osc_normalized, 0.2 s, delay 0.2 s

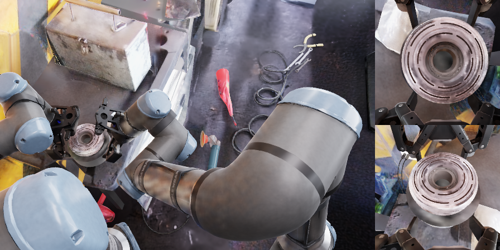R 411 212 966, 0 58 -82, 100 -1 -1, 88. L 411 328 968, 0 -13 -99, -100 0 0, 88. Camera 34 -36 1805, 48 -1 -88, 1 -100 2

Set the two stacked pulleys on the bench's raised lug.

[-0.041, -0.051, -0.005, 0.000, 0.000, 0.000, -1.00, -0.041, -0.051, -0.006, 0.000, 0.000, 0.000, -0.99]
